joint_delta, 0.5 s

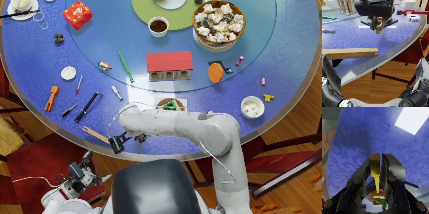R joints -151 102 142 -85 12 -36 50, 341 89 46, 3 2 -100, 87 49 3, 15. L joints 156 -59 -107 -123 80 -36 40, 222 226 77, 69 -72 3, -72 -69 0, 126. Camera 58 -22 1139, 36 1 -93, 1 -100 -1

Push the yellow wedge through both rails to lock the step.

R479467519490476498524485
